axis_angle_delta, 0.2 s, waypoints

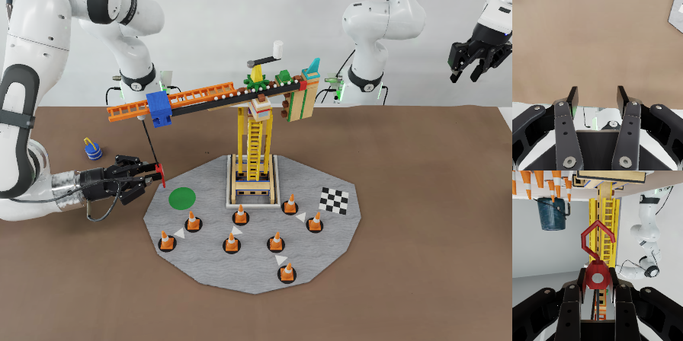R 533 -250 172, -26 96 1, -96 -26 -1, 30. L 354 505 316, 0 0 -100, 7 -100 0, 50. Camera 1055 -45 890, -59 4 -81, 3 100 3

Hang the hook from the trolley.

right position: -1.1 2.1 0.6; rotation: -0.47 0.68 -0.56 2.1; gripper: 0.0
left position: 0.0 0.0 0.0; rotation: 0.24 -0.12 0.96 0.2; gripper: 5.0
